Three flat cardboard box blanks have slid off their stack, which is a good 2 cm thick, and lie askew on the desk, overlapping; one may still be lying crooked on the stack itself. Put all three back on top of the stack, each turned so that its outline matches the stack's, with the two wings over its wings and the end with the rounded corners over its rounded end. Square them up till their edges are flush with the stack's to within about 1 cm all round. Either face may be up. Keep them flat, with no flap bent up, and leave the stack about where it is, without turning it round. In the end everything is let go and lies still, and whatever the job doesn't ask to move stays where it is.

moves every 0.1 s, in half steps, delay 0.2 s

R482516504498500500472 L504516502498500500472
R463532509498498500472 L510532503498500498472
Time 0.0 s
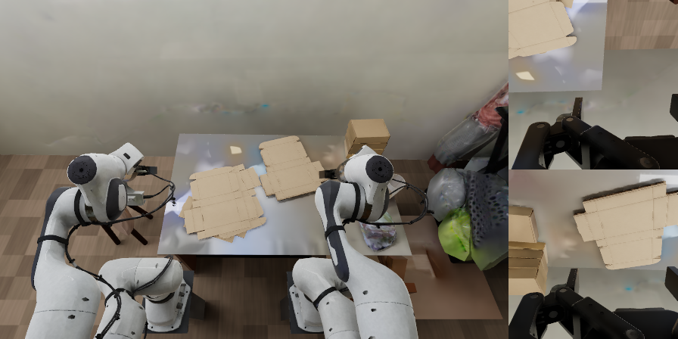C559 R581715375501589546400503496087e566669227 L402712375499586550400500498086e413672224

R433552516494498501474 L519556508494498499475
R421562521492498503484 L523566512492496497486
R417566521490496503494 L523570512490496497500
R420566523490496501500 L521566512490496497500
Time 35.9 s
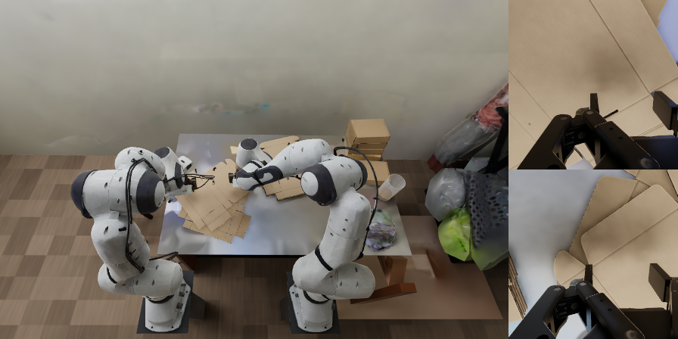C559 R490806408488599499401488499061e562669345 L423806404510599500401510499060e418654327

R481492445500550498500 L525492562500550498500
R478492452502550498500 L527492558502550500500
R472492458502552498500 L532492551502550500500
R469492461502552498500 L536490547500550500500
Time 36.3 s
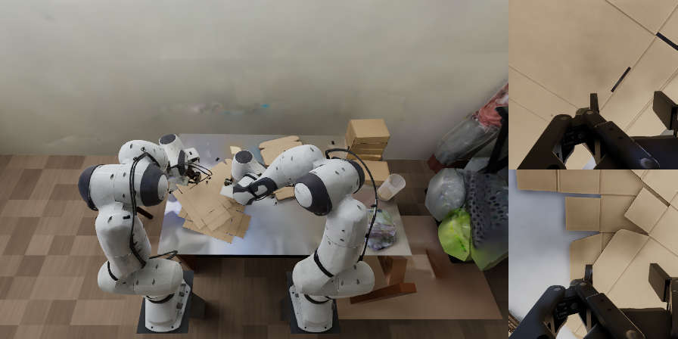C559 R484804394489599503409489541061e554662336 L430804417510599495409511541060e418659334

R465492467502550498500 L538490541500550500500
R464492473502550498500 L539490537500548500500
R471494484500540498500 L532492525502538500500
R479494492500530498500 L524492522502530500500
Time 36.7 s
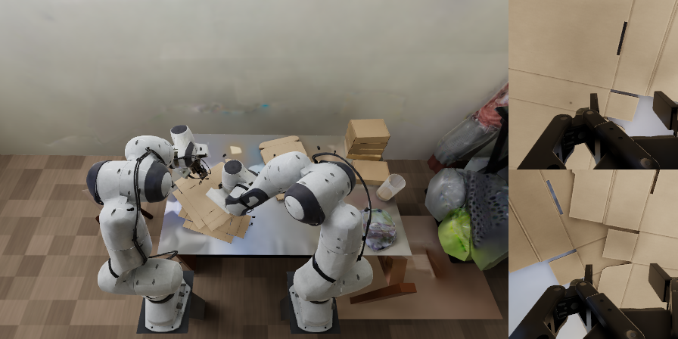C559 R475803386492599507430489571061e547660330 L439803423508599492430511570060e420662338

R496496504502516498500 L507496513502516502500
R502498504 L499498508
R506498505 L495498506
R508496505 L497496508
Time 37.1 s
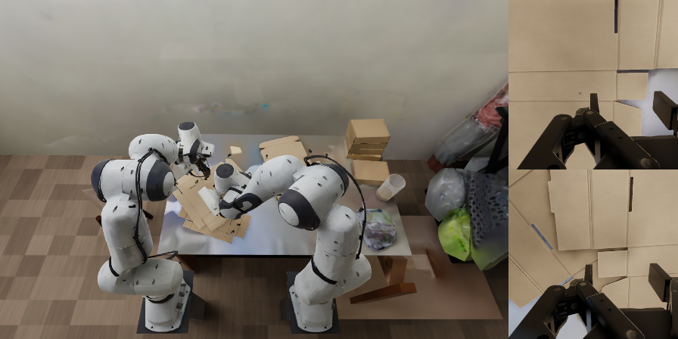C559 R472803385493599508438489578061e544659329 L441803424507599491437511577060e420663339

R506496505 L497496508
R504498502 L497496508
L496498504
hold
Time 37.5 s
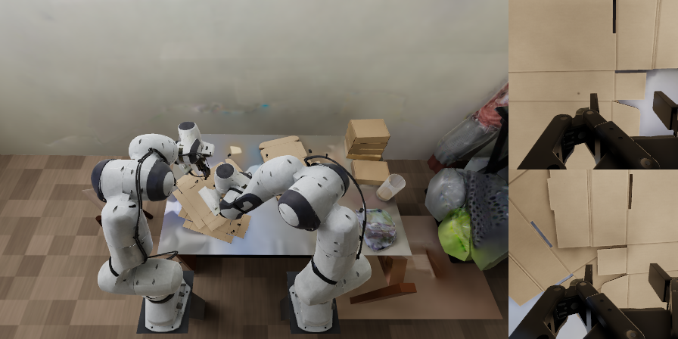C559 R473802385493599508438489578061e544659328 L441802425507599492437511577060e420663339

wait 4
R496514504 L498512498
R493526509500498502500 L494526497498500498500
R489542509 L494540495
R491546507 L496542498
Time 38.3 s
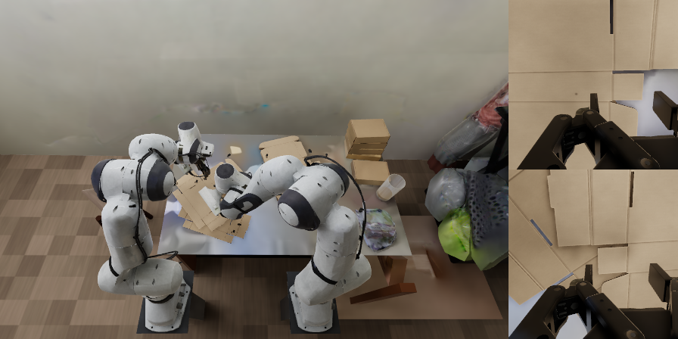C559 R473804386493599509437489577061e543661330 L440804425506599491437511577060e420664340

R494532503 L502528500
R494518503 L504516500
R498508502 L502508500
R498508502 L500508500
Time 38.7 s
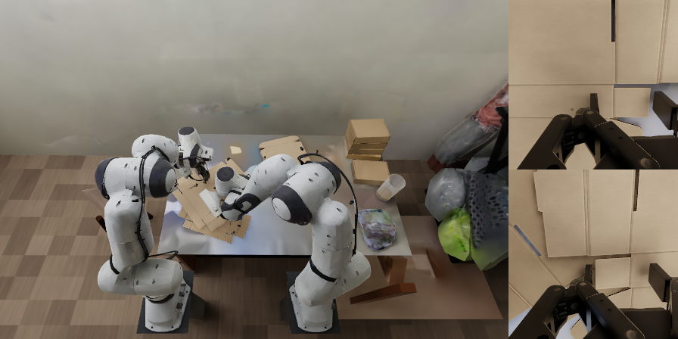C559 R472811387493599508437489577061e541665334 L439811424507599491437511577060e420667344

R498508500 L500508500
R496508500 L500506502
R496506500 L500504502
R496508500 L500504502
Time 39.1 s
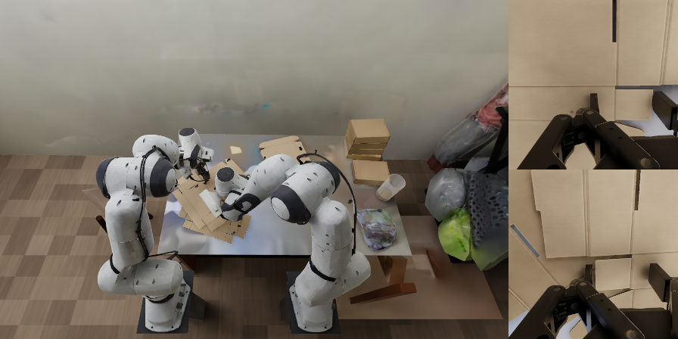C559 R472812387493599508437489577061e540665334 L440812424507599491437511577060e420668344

R498508500
R496508500
R496508500
R496508500
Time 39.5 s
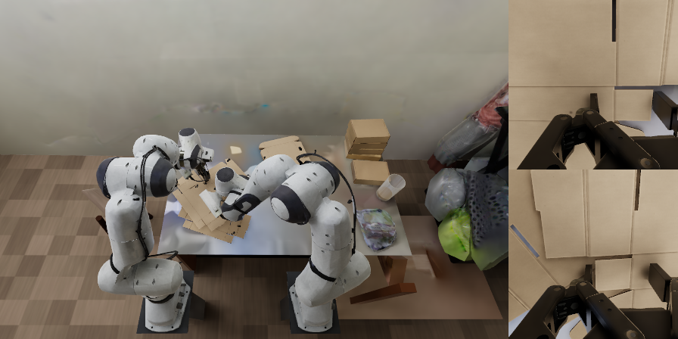C559 R472812387493599509437489577061e540665334 L439813424507599491437511577060e420668344

R498506500
R496506500
R496506500
R498506500
R498506500
R498506500
R496506500
R496506500
R498506500
R498504500 L500500498
R498500498
R498500498 L504500496
R498502498 L505500494
L505500492
L505500490
R496500500 L507500489
R496500500 L507500489
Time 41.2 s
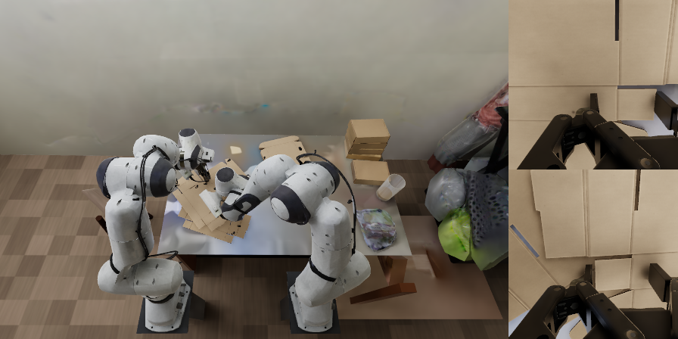C559 R472812387493599509437489577061e540665334 L440813424507599491437512577060e420668344

L505500492
L503500492
L503500492
L503500492
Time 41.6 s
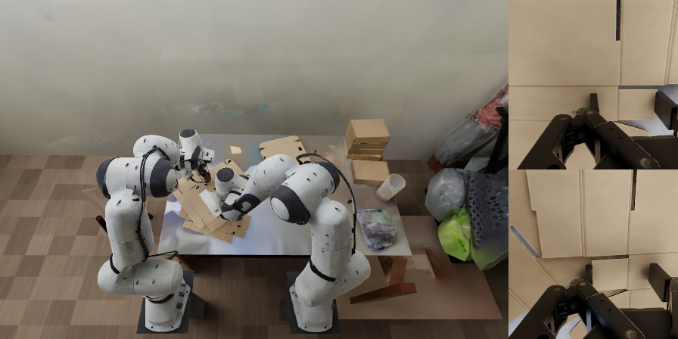C559 R472812387493599509437489577061e540665334 L441813423507599492437511577060e420667344

L503500492
R496500502 L503500494
R496500502 L503500494
R496500502 L503500494
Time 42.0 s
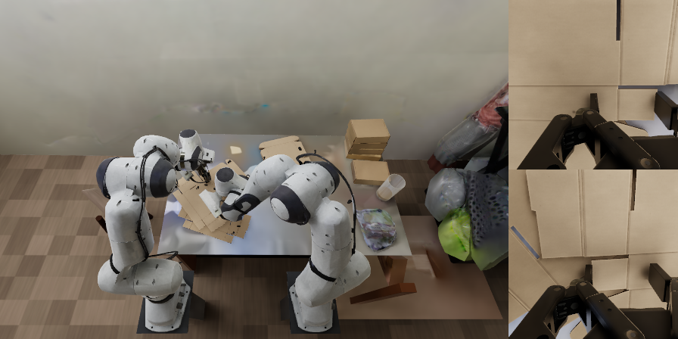C559 R472812387493599508437489577061e540665334 L441813423507599492437511577060e420667344

R496500502 L503500494
R496500502 L503500494
R496500502 L503500494
R496500502 L503500494
R496500502 L503500494
R496500502 L503500494
R494500503 L503500494
R492500503 L501500492
R492500503 L501500492
R492500505 L503500494
R492498505 L503498494
R494498504 L505498494
R494496504 L505494494
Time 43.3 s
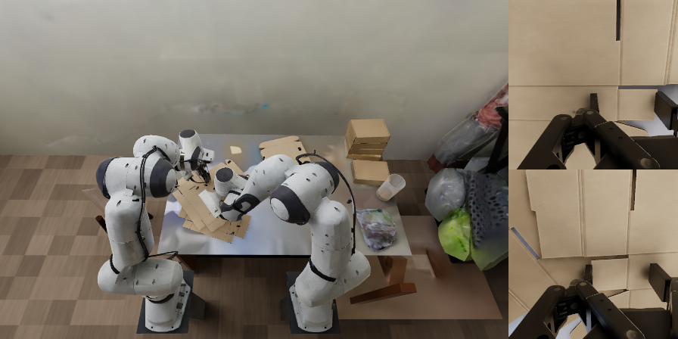C559 R471812387493599508437489577061e540665334 L441813423507599492437511577060e420667344

R494492504 L505494494
R494488504 L503490494
R495482506 L503486494
R497474508 L503480494
R499470506 L505476492
